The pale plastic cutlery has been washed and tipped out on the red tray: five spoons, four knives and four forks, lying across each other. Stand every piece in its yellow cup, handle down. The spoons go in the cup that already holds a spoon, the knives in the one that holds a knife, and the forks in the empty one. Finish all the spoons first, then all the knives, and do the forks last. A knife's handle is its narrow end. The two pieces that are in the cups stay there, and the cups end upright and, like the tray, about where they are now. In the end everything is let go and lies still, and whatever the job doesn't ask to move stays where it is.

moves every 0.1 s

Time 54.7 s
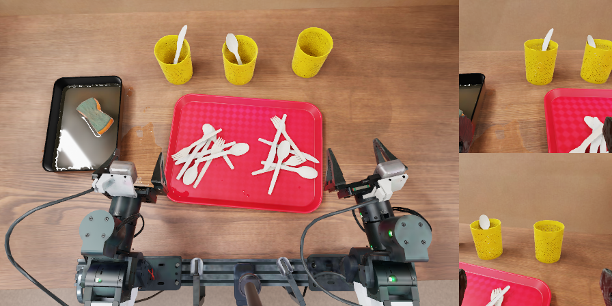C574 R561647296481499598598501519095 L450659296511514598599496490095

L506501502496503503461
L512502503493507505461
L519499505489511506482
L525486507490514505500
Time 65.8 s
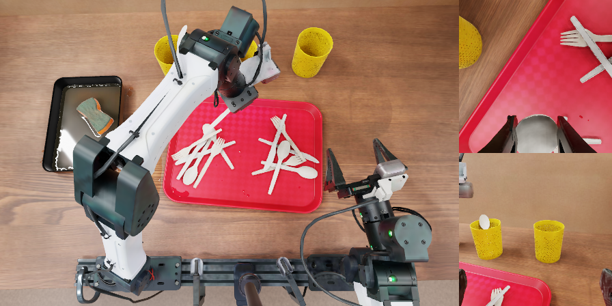C574 R561647296481499598598501519095 L506661332527594520553503415030

L507468527505487484490
L505468527506486484490
L505468528506486485490
L505469526506486485490
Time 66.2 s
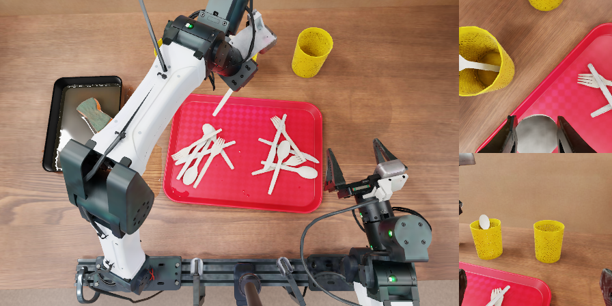C574 R561647296481499598598501519095 L507650343537586535565503424030

L505469527507487486490
L504471527507487486490
L503470529507486487490
L503471529508486487490
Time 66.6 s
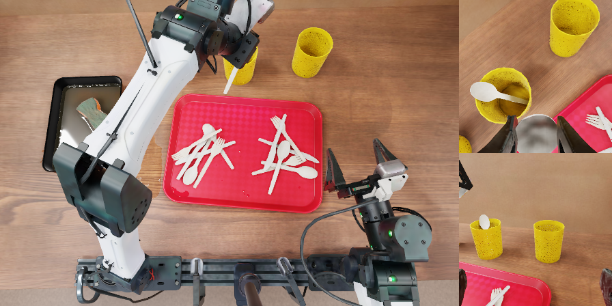C574 R561647296481499598598501519095 L508640352543576549573503432030

L502477533509485488490
L500486534508484489490
L498494537509483490490
L498503540510482490490
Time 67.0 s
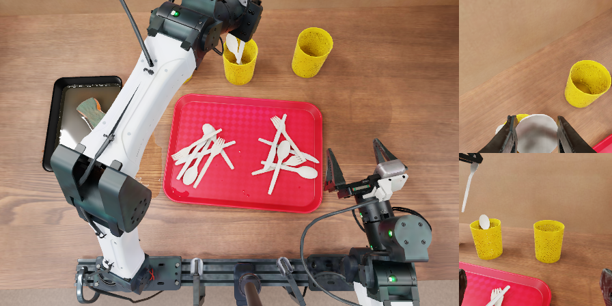C574 R561647296481499598598501519095 L510624365545554571584502445030

L498519539506483493490
L497540537501485496490
L498559531495489499490
L499568526492493501490
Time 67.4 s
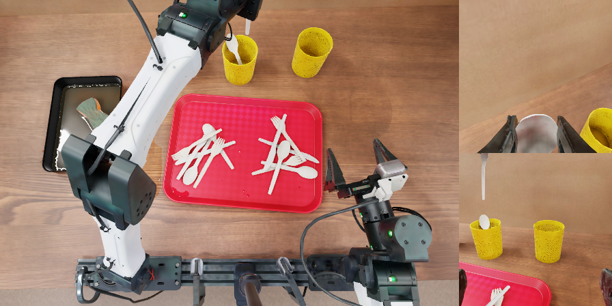C574 R561647296481499598598501519095 L510620375541540582589501455030

L498571515491495503490
L497571508491497503490
L497574502490498503490
L497573499490499503490
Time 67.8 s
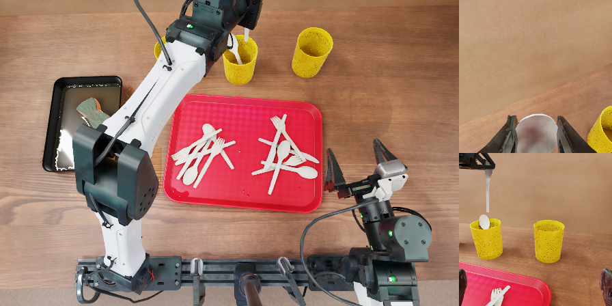C574 R561647296481499598598501519095 L510632378538540583591501458030

L497572497491499503490
L497570495492499503490
L496569493492499503490
L496567492492499503490
